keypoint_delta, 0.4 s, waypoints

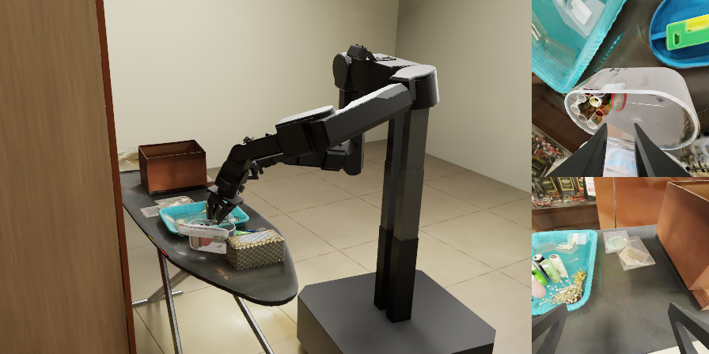R -113 716 2008, -88 36 -30, -32 2 95, 99. L -152 726 1617, -37 93 4, 84 35 -43, 25. Camera 823, 0 34 94, 100 0 0

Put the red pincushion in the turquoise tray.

L501541492499500511495494519
